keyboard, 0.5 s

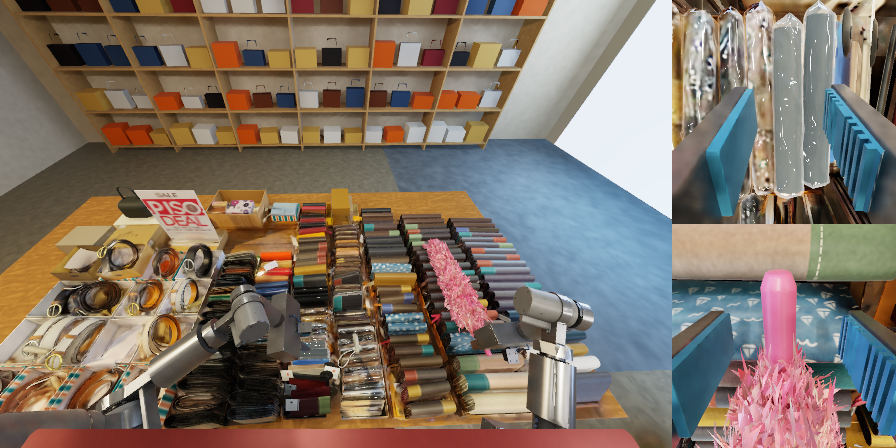R 432 701 223, -1 99 15, -100 0 -8, 51. L -85 717 237, 34 94 3, 10 0 -99, 32. Base. Camera 841, 0 70 71, 100 -1 0

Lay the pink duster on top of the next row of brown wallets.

R> f2 x1 L> f1 x3
